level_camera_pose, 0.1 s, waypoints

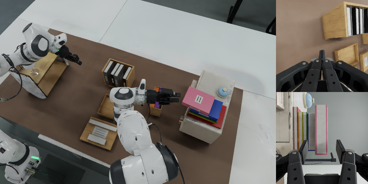R 205 908 491, 100 -1 -5, -1 -100 0, 54. L -364 988 780, 54 84 1, 75 -48 -46, 1. Camera 1189, 0 87 50, 100 0 0
R551727373600499495499400500054 L409747445554584501575452454001

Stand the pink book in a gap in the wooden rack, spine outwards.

R556727373600501496501400500054
